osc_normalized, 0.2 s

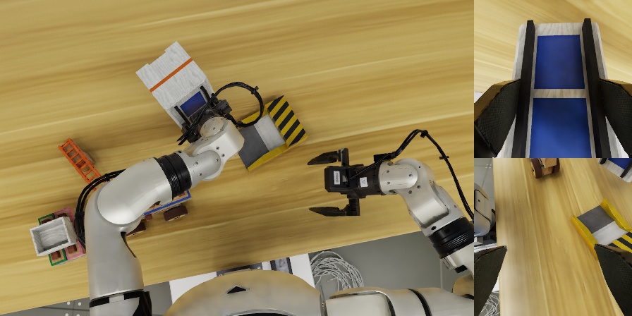R 192 -167 172, 14 70 -70, 98 -18 1, 79. L 370 15 150, 53 19 -82, -45 89 -9, 64. Camera 126 -11 894, 19 -4 -98, -18 -98 0

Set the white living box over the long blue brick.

[0.000, 0.000, 0.000, 0.000, 0.000, 0.000, -1.00, -0.068, -0.066, 0.177, -0.158, 0.086, 0.107, 0.43]
